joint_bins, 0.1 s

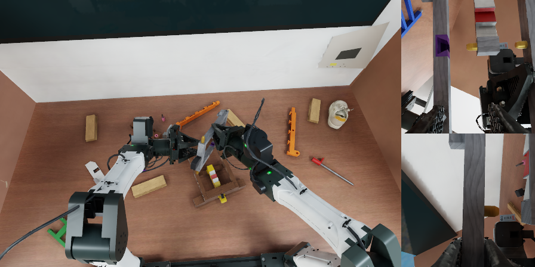R joints 26 83 50 17 -8 110, 403 -24 262, 79 54 -27, -42 16 -89, 14. L joints -7 106 66 -11 76 -64, 367 41 210, 4 -98 -17, 40 -15 91, 37. Camera 57 43 865, 48 -3 -88, -7 -100 -1

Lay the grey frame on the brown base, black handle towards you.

128 128 129 127 129 128 0 128 128 128 128 128 128 104
